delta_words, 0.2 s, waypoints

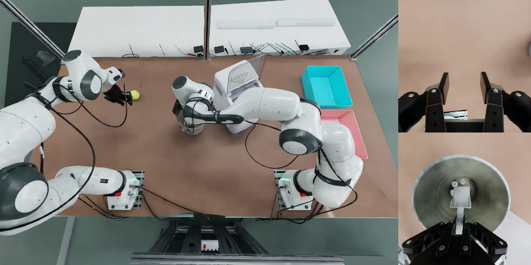R -14 908 396, 20 98 -4, 28 -1 96, 19. L -416 793 442, 12 99 0, 99 -12 0, 45. Camera 1066, -1 95 32, 100 1 0

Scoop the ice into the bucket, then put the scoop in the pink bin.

R left 4 down 11 away 2 tipnear 1 close 18 L close 1
